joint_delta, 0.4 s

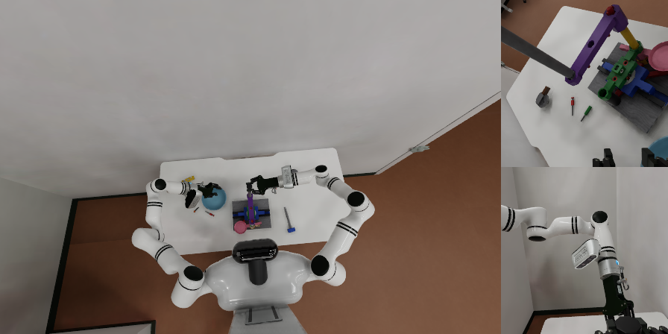R joints 69 58 6 72 26 63 -121, 359 -3 398, -1 97 -26, 100 1 0, 26. L joints -42 -76 103 52 -106 -85 142, 398 173 244, 7 -67 -74, -55 59 -59, 37. Camera 74 11 1396, 36 -2 -93, -10 -100 -1

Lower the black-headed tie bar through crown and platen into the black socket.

R466563493449491507461474 L500500500500500500500501
